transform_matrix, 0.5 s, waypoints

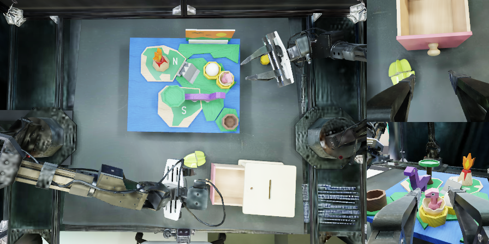R 188 -176 169, -34 93 17, 94 33 5, 35. L -131 -26 124, -3 -58 -82, -100 5 0, 42. Camera 6 -14 861, 5 2 -100, 0 -100 -2
right matrix: 0.007 0.941 -0.337 0.188 -0.178 0.333 0.926 -0.176 0.984 0.054 0.170 0.169; gripper: 0.035
left matrix: -0.042 -0.999 -0.030 -0.131 -0.815 0.052 -0.577 -0.026 0.577 0.000 -0.816 0.124; gripper: 0.042

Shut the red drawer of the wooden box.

right matrix: 0.006 0.941 -0.338 0.188 -0.179 0.333 0.926 -0.176 0.984 0.055 0.170 0.169
left matrix: -0.053 -0.998 -0.037 -0.138 -0.812 0.064 -0.580 -0.039 0.581 0.000 -0.814 0.101
